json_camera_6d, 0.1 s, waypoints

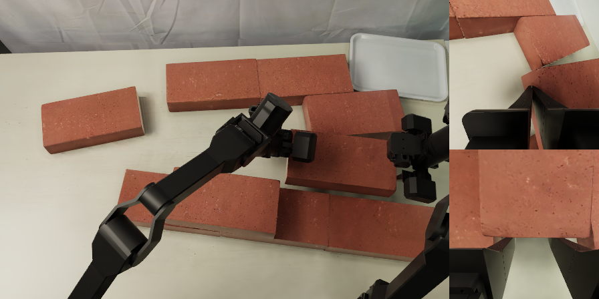R 385 42 951, -26 36 90, 13 -91 40, 45. L 142 -17 980, 54 -3 84, 84 15 -53, 1. Camera 975, 0 -41 -91
{"right": {"position": [0.385, 0.042, 0.951], "rotation": [-0.956, -0.226, -0.190, 0.135, -0.906, 0.401], "gripper": 0.045}, "left": {"position": [0.142, -0.017, 0.980], "rotation": [0.107, -0.989, -0.104, 0.836, 0.146, -0.529], "gripper": 0.001}}

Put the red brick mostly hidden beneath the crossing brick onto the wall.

{"right": {"position": [0.386, 0.035, 0.918], "rotation": [-0.952, -0.224, -0.210, 0.124, -0.907, 0.403], "gripper": 0.045}, "left": {"position": [0.149, -0.022, 0.945], "rotation": [0.114, -0.988, -0.104, 0.820, 0.152, -0.551], "gripper": 0.003}}
